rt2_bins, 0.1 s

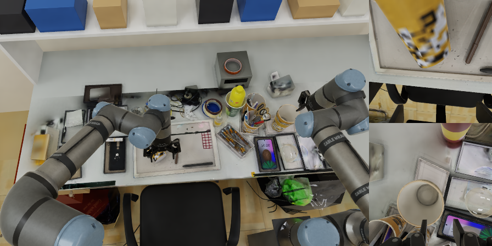R 459 -515 219, 13 8 -99, -97 -22 -14, 36. L 348 69 122, -35 5 -93, 7 -99 -8, 88. Camera 5 8 1220, 41 -4 -91, -9 -100 0

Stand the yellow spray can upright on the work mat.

0 128 128 128 128 128 128 151 133 130 131 128 114 136 0
